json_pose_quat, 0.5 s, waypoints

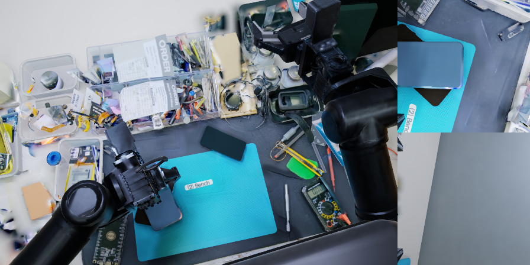R 564 -220 248, 94 16 -29, 17 -99 -1, 107. L 288 139 75, 1 0 -100, 20 -98 1, 107. Camera 176 54 890, 26 -7 -96, -26 -96 0
{"right": {"position": [0.564, -0.220, 0.248], "rotation": [0.054, -0.800, -0.064, -0.594], "gripper": 0.107}, "left": {"position": [0.288, 0.139, 0.075], "rotation": [0.003, 0.995, 0.100, 0.007], "gripper": 0.107}}

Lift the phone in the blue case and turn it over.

{"left": {"position": [0.283, 0.137, 0.067], "rotation": [0.001, 0.995, 0.101, 0.004]}}
